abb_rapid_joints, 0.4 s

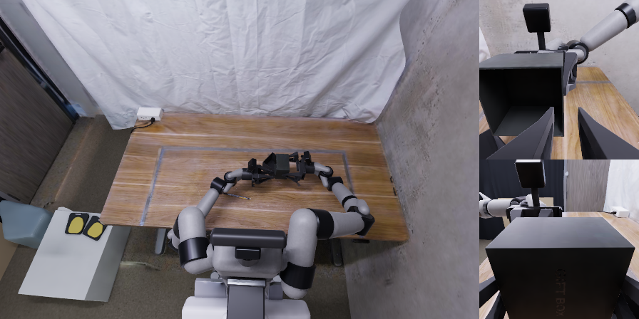R joints -34 55 -52 -74 67 -34 -82, 446 -168 174, 2 100 -1, 100 -2 0, 87. L joints 2 24 -25 -116 17 7 -60, 401 -105 174, -1 -100 1, -100 1 0, 23. Camera -160 8 1196, 53 3 -85, 4 -100 -1
T_ROB_R: MoveAbsJ [-33.9,55.0,-52.3,-73.7,67.1,-34.3,-82.3], vmax, fine, tool0;
T_ROB_R: g_MoveTo 86.9;
T_ROB_L: MoveAbsJ [1.7,24.3,-24.9,-115.6,17.1,6.8,-60.2], vmax, fine, tool0;
T_ROB_L: g_MoveTo 23.2;

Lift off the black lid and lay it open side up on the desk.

T_ROB_R: g_MoveTo 80.3;
T_ROB_L: MoveAbsJ [0.4,21.7,-27.0,-113.9,15.3,7.4,-59.2], vmax, fine, tool0;
T_ROB_L: g_MoveTo 22.9;
